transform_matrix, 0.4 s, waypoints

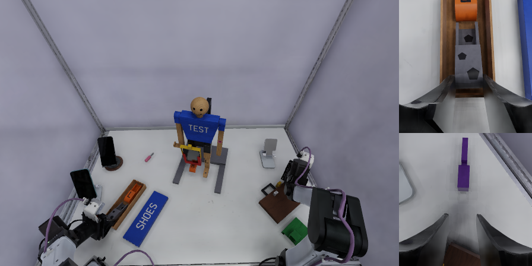R 381 -466 58, 72 -48 -51, -56 -83 0, 35. L 200 350 47, 78 -37 -50, -43 -91 1, 31. Camera -79 -18 836, 69 -1 -72, -2 -100 0
right matrix: 0.421 -0.558 0.716 0.381 -0.283 -0.830 -0.481 -0.466 0.862 0.000 -0.507 0.058; gripper: 0.035
left matrix: 0.452 -0.425 0.784 0.200 -0.203 -0.905 -0.374 0.350 0.868 0.010 -0.496 0.047; gripper: 0.031

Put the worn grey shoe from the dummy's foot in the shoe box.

right matrix: 0.416 -0.556 0.719 0.382 -0.287 -0.831 -0.477 -0.466 0.863 -0.008 -0.505 0.059; gripper: 0.036
left matrix: 0.412 -0.440 0.798 0.203 -0.204 -0.898 -0.390 0.349 0.888 -0.002 -0.459 0.045; gripper: 0.000
